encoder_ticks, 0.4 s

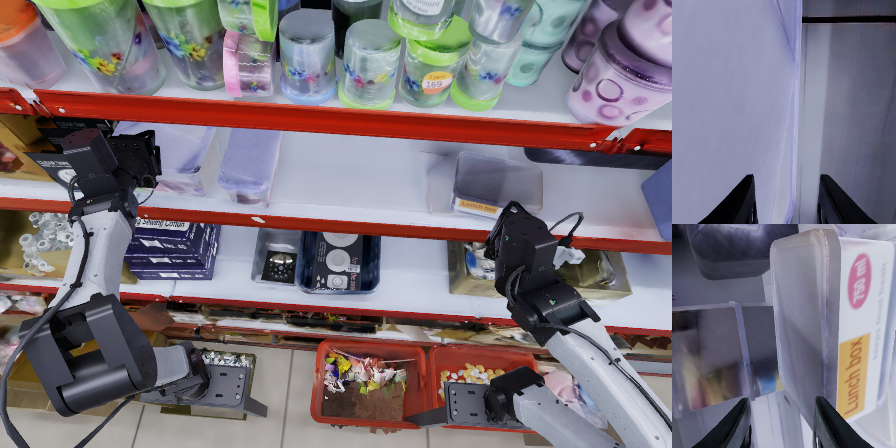R joints 24 51 40 -14 37 106, 311 -284 136, 90 -26 -34, -32 10 -94, 32. L joints 24 78 57 -1 20 -82, 417 430 144, 93 3 -35, 35 1 94, 32. Camera -81 37 743, 49 1 -87, 6 -100 3
2316,2628,2506,1886,2470,3256,32,2321,2934,2693,2037,2279,1118,32

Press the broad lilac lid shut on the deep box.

2316,2628,2506,1886,2470,3256,32,2419,2776,2658,1909,2364,1154,32
